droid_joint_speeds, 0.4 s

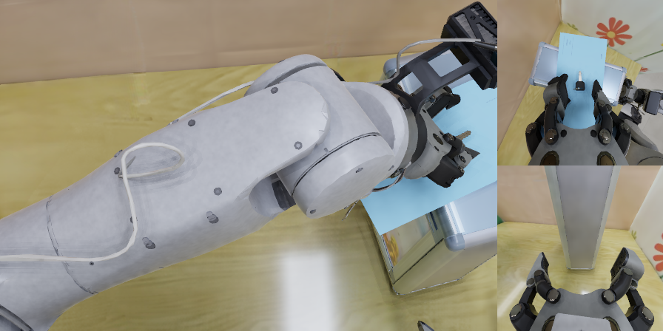R joints -130 -70 93 -111 -77 -7 -28, 314 -255 141, 97 23 0, 23 -97 -1, 119. L joints 10 -90 -23 -79 22 10 -63, 451 -202 318, 27 -61 -74, -87 -49 9, 42. Camera 190 2 1023, 32 -1 -95, -3 -100 0

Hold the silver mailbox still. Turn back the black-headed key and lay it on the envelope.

[0.00, 0.00, 0.00, 0.00, 0.00, 0.00, 0.00, 0.00, -0.03, 0.10, -0.06, -0.14, -0.04, 0.00, -0.07, 0.65]
